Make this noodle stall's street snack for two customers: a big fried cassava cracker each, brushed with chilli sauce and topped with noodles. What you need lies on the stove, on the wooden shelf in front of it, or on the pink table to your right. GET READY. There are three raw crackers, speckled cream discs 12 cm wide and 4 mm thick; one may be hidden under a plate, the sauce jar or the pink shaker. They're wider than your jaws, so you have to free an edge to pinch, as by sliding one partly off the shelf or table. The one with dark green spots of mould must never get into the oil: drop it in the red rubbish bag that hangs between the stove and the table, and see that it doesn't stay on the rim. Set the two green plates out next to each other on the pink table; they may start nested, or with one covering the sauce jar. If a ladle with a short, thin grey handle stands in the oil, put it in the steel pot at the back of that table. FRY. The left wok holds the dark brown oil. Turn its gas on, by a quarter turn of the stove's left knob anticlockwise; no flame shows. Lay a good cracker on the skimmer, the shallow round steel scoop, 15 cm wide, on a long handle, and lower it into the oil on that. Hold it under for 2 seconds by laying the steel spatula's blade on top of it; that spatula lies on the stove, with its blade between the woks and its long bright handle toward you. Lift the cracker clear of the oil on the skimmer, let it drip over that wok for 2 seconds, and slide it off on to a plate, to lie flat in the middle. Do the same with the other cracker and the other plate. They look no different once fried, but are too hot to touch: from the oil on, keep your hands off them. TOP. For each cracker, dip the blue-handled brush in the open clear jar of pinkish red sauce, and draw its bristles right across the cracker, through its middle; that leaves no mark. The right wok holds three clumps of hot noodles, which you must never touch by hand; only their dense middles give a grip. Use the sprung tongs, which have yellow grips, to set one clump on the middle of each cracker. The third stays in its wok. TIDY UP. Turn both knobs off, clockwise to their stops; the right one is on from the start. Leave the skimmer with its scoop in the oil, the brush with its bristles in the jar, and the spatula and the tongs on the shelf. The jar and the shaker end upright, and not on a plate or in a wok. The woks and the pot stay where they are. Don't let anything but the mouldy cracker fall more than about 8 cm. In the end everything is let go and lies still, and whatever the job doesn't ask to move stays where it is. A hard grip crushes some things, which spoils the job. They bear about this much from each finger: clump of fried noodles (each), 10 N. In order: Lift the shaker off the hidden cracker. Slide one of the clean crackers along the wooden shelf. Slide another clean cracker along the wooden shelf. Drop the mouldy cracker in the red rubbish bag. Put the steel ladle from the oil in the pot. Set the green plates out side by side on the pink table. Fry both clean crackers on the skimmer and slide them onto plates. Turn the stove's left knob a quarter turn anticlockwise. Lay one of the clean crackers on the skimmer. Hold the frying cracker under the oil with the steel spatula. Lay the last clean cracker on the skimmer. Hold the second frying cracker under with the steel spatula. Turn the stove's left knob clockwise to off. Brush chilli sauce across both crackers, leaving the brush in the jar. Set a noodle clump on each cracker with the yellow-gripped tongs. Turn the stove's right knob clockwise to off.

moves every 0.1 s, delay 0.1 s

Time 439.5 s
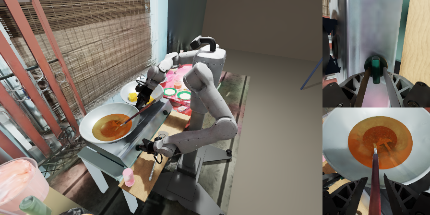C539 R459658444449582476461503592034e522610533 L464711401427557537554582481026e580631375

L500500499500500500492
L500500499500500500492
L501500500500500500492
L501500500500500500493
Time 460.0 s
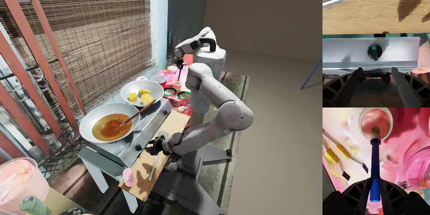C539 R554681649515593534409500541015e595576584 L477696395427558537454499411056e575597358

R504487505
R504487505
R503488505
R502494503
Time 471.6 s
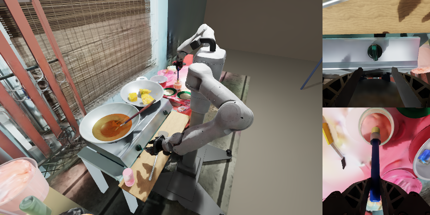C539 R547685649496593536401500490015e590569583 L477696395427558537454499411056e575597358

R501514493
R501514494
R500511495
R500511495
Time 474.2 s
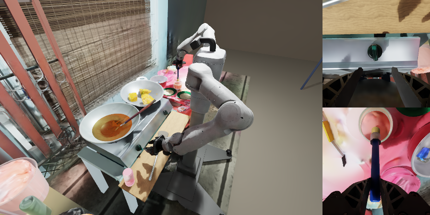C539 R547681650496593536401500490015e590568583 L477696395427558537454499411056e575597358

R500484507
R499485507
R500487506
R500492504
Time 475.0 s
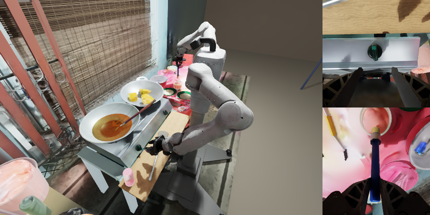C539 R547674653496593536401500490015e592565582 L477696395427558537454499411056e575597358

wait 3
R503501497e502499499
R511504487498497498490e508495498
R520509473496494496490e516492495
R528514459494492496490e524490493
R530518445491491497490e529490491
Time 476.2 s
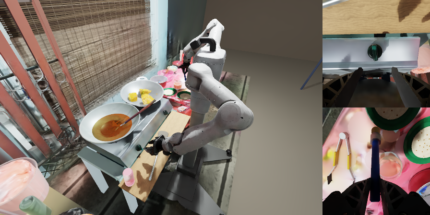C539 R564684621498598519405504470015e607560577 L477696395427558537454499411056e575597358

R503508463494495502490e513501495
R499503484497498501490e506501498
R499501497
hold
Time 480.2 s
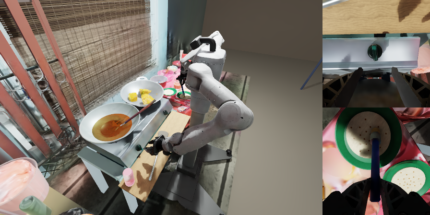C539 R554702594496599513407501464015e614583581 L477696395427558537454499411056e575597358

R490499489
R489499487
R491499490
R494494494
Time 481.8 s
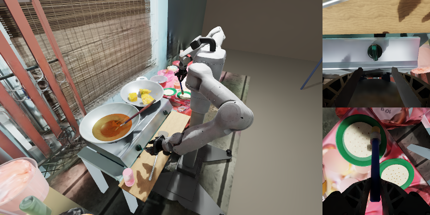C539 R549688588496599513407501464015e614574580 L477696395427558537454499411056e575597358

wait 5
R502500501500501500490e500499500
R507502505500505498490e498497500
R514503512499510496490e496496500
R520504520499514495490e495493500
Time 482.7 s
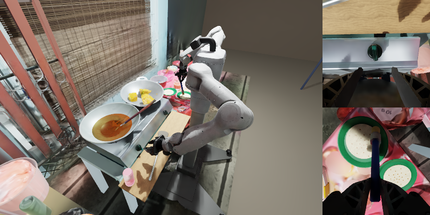C539 R551689589498599512405502469015e613573579 L477696395427558537454499411056e575597358

R525504526500519494490e493491500
R529503529500523494490e491490500
R532501533501525493490e489489500
R532498536502527493490e486489501
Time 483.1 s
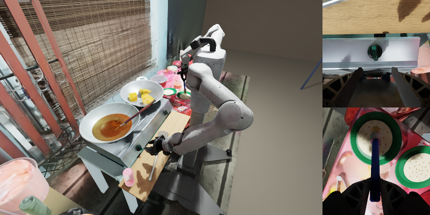C539 R561690598509599509400509497015e610569580 L477696395427558537454499411056e575597358

R531496538503529493490e483489501
R528493540504530494490e481490502
R523490540505530495490e479491502
R518488540506529496490e478492502
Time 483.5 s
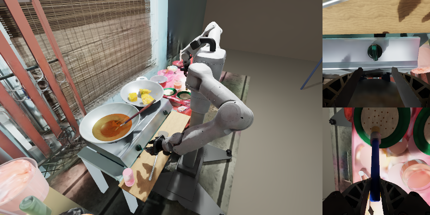C539 R573688612520598505410517540015e603565580 L477696395427558537454499411056e575597358

R512487539507528497490e477494502
R506486538507526499490e476496502
R500486536507524500490e476498502
R495487534508522500490e477500502
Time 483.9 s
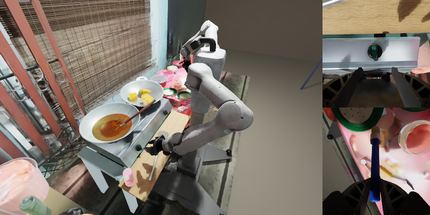C539 R576683627524597504434513574015e594563580 L477696395427558537454499411056e575597358

R491489529507519501490e478501501
R488490525506516502490e480502501
R488491522505513502490e483502501
R488493517504511502490e486503501
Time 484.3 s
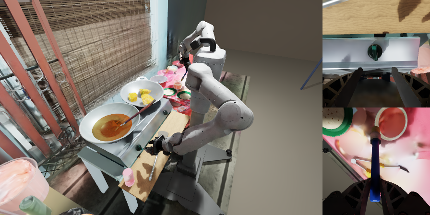C539 R571678638522597506456505590015e586563581 L477696395427558537454499411056e575597358

R490495512503508502490e490502500
R494497507502504501490e494501500
R498499503e497500500
hold
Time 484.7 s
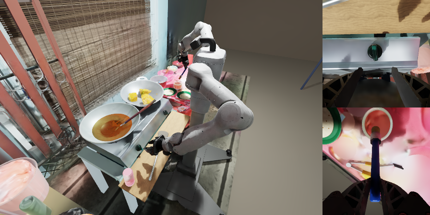C539 R568677642520598507464500593015e582564581 L477696395427558537454499411056e575597358

hold
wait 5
R499506500
R498512500500500501490
R499516499499500502490
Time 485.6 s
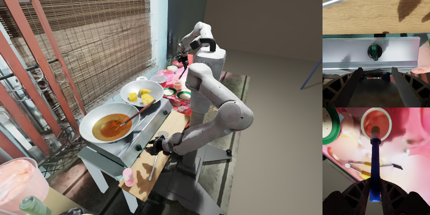C539 R567678642520598508464500593015e582564581 L477696395427558537454499411056e575597358

R499516499
R499514499499500502490
R498514498
R499515498499500502490
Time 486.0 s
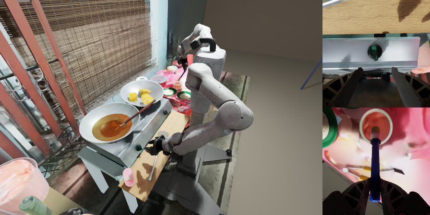C539 R566684642518598507464500593015e582568582 L477696395427558537454499411056e575597358

R498516498
R499516499499501502490
R498515498
R499515498499500501490
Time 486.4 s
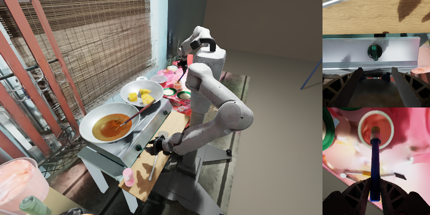C539 R565690641516599506465500594015e581572584 L477696395427558537454499411056e575597358

R499510499
R500510499499500502490
R498513499499500503490
R498515498499500503490
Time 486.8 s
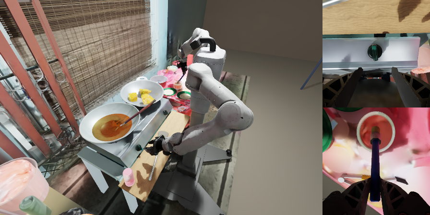C539 R564694641513599505464500593015e581576584 L477696395427558537454499411056e575597358

R498515498499500503490
R498514498
R499515498498500502490
R498515498498500503490
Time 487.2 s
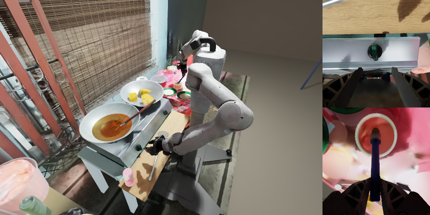C539 R563700640510599504464500593015e580580585 L477696395427558537454499411056e575597358

R500512499
R500509499
R500507500
R501505499500500500518
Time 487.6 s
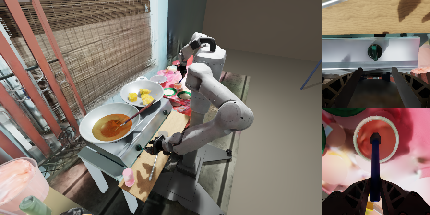C539 R562704640507600503464500593015e580583585 L477696395427558537454499411056e575597358

R501502499500500500518
R502501499500500500515
R502500500
R503500500
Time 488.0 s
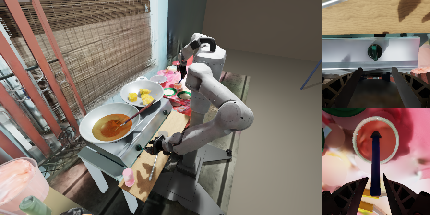C539 R562705640507600503464500593032e579584585 L477696395427558537454499411056e575597358

R503501500
R502501499
R500494499
R500488500
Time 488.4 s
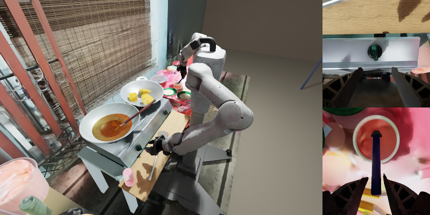C539 R562705640507600503464500593032e580583585 L477696395427558537454499411056e575597358

R498485500
R499487500
R498486500
R499485500
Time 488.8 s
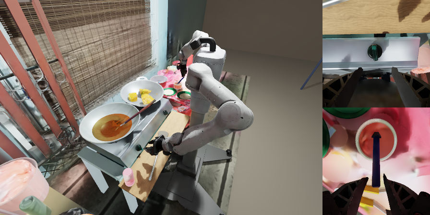C539 R562699640507600503464500593032e581579585 L477696395427558537454499411056e575597358

R499485500
R499487499
R499493499
R500498500
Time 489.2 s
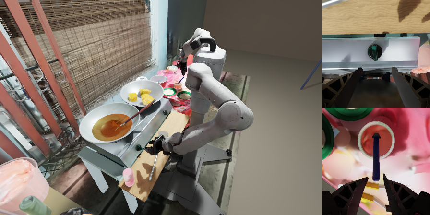C539 R561694640507600503464500593032e583576584 L477696395427558537454499411056e575597358

hold
hold
R497502506502505503500e504504501
R491506522506517512500e517512503
R492508542511530521500e532521503
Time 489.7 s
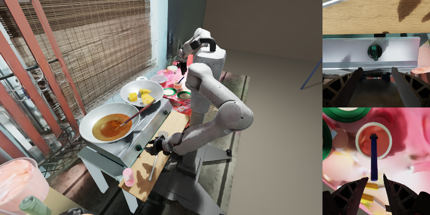C539 R560695642503600505471496596032e585577585 L477696395427558537454499411056e575597358

R508505555514538523500e540525501
R524501552513538518500e538522499
R524498535508526511500e526515498
R510498514503511505500e511506499
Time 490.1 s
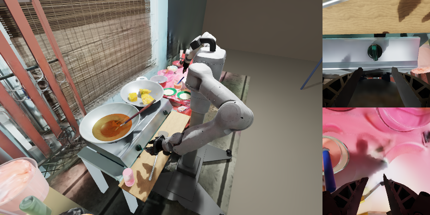C539 R565696662484595526522478595032e598585585 L477696395427558537454499411056e575597358

R501499503501503502500
R498499500
hold
hold
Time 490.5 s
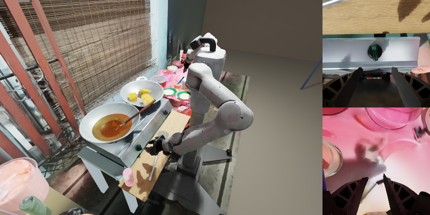C539 R566696664482594529529477593032e601586585 L477696395427558537454499411056e575597358

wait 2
R502502500e501501500
R505507499501502502500e508505499
R509513498503505506500e518509496
R512519495505508509500e528514493
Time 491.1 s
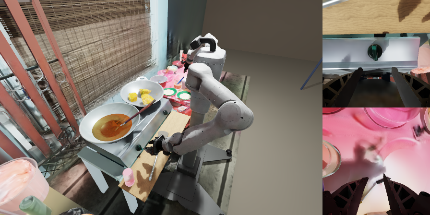C539 R568698664481593531531476592032e604588584 L477696395427558537454499411056e575597358

R513521493506511511500e535519489
R512522490507513513500e539524484
R511520489508516515500e541527480
R512518486508519516500e542532474
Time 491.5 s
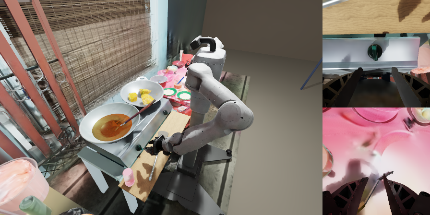C539 R575706662474586544550473582032e618596579 L477696395427558537454499411056e575597358

R509513485509521517500e540535468
R510507485510523517500e536536464
R512503484509525517500e530537461
R515500482508526516500e525536459
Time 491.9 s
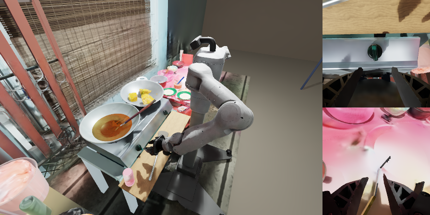C539 R581712656474572564579478558032e633610566 L477696395427558537454499411056e575597358

R516498481507526514500e518534459
R517497481506525512500e513531461
R516496482505523510500e508527465
R515496483503520509500e505521470
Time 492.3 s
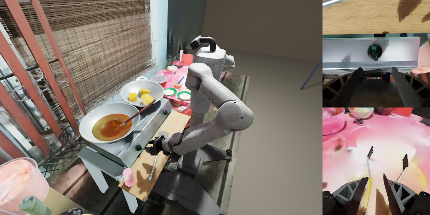C539 R590712648489562578597489523032e641623551 L477696395427558537454499411056e575597358

R511496487502514507500e502515477
R507497493501508504500e501509486
R502498498501504502500e500504495
R500498501
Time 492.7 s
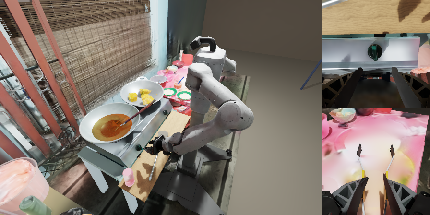C539 R595711644498560580600496505032e642629542 L477696395427558537454499411056e575597358

hold
hold
hold
R499505503500500500520
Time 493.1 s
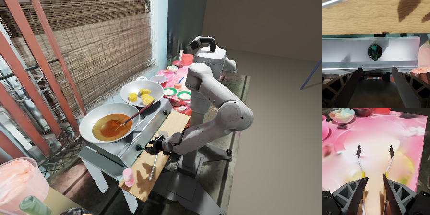C539 R595711644499559581600496504032e642629542 L477696395427558537454499411056e575597358

R499510506500500500520
R500507505500500500511
R500507506500500500520
R499510507501499500519
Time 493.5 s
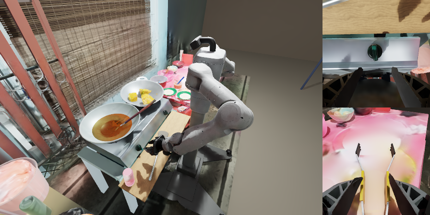C539 R595714645499560580600497504056e640631543 L477696395427558537454499411056e575597358

R500509506501500500511
R501509506500500500511
R500510507500500500510
R501512508500500499506
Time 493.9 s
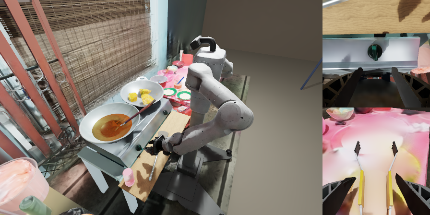C539 R594718647498559580600497505077e638633545 L477696395427558537454499411056e575597358

R500513508
R500510507
R500510507
R500510507
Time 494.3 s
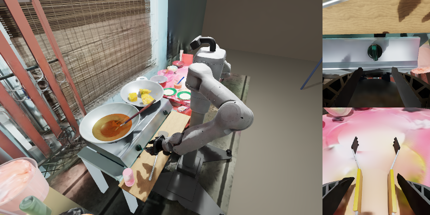C539 R594723650498560580600496505080e634636546 L477696395427558537454499411056e575597358

R500510507
R500506505
R500504503
R500505503
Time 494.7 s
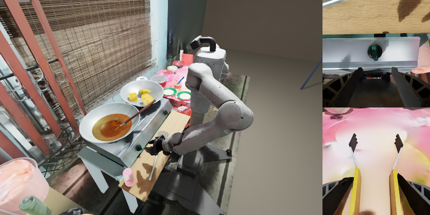C539 R594726652498559580600496505080e631638548 L477696395427558537454499411056e575597358

R500504502500500500479
R501501501500500500479
R500500500500500500488
hold
